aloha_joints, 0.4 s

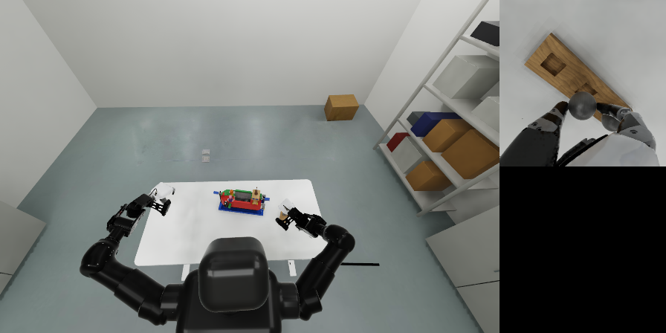R joints 84 -42 -33 83 -98 -1 -11, 469 -300 35, 7 -16 -99, 89 46 -1, 30, tips -1 123 194, 0 173 211, -15 121 160, -37 126 155, -59 132 151. L joints -82 62 7 -69 97 -5 -17, 510 375 184, 19 -8 -98, 89 -41 20, 29, tips 6 104 200, 7 168 213, 18 115 159, 40 119 155, 62 123 151. Camera -51 -45 1141, 63 -3 -77, -3 -100 2
[-1.424, 1.089, 0.126, -1.208, 1.686, -0.093, -0.289, 0.29, 0.006, 0.104, 0.200, 0.007, 0.168, 0.213, 0.018, 0.115, 0.159, 0.040, 0.119, 0.155, 0.062, 0.123, 0.151, 1.471, -0.728, -0.572, 1.456, -1.708, -0.017, -0.194, 0.31, -0.001, 0.123, 0.194, 0.000, 0.173, 0.211, -0.015, 0.121, 0.160, -0.037, 0.126, 0.155, -0.059, 0.132, 0.151]

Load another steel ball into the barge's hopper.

[-1.424, 1.089, 0.126, -1.208, 1.686, -0.093, -0.289, 0.34, 0.006, 0.104, 0.200, 0.007, 0.167, 0.213, 0.018, 0.115, 0.159, 0.040, 0.119, 0.155, 0.062, 0.123, 0.151, 1.722, -0.894, -0.524, 1.579, -1.698, 0.090, -0.017, 0.00, -0.001, 0.123, 0.194, 0.000, 0.172, 0.211, -0.015, 0.121, 0.160, -0.037, 0.126, 0.155, -0.059, 0.132, 0.151]
